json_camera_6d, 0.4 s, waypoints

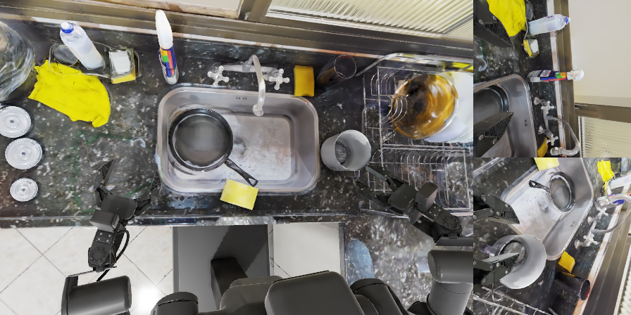R 399 49 828, -56 -52 65, 76 -63 15, 55. L -259 6 694, 19 -90 39, 95 27 15, 108. Camera 906, 19 -10 -98
{"right": {"position": [0.399, 0.049, 0.828], "rotation": [-0.329, -0.579, -0.746, 0.761, -0.630, 0.153], "gripper": 0.055}, "left": {"position": [-0.259, 0.006, 0.694], "rotation": [0.239, -0.345, -0.908, 0.952, 0.268, 0.149], "gripper": 0.108}}

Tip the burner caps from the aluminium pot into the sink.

{"right": {"position": [0.399, 0.059, 0.844], "rotation": [-0.432, -0.594, -0.679, 0.695, -0.699, 0.170], "gripper": 0.054}, "left": {"position": [-0.259, 0.006, 0.694], "rotation": [0.239, -0.345, -0.908, 0.952, 0.268, 0.149], "gripper": 0.108}}
